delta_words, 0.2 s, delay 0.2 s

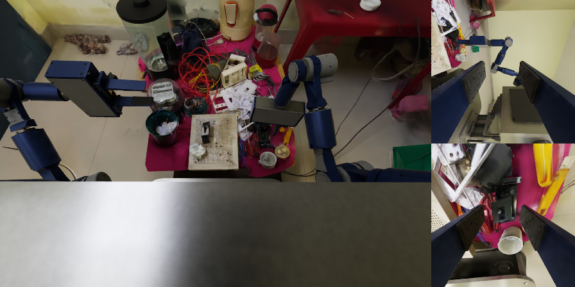R 193 639 340, 1 100 0, 99 -1 -15, 53. L -176 365 297, 100 3 -1, 3 -100 -1, 50. Base. Head 0 66. Camera 723, 0 91 41, 100 0 0

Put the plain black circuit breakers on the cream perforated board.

R right 1 down 32 near 1 ccw 1 close 1 B500500500
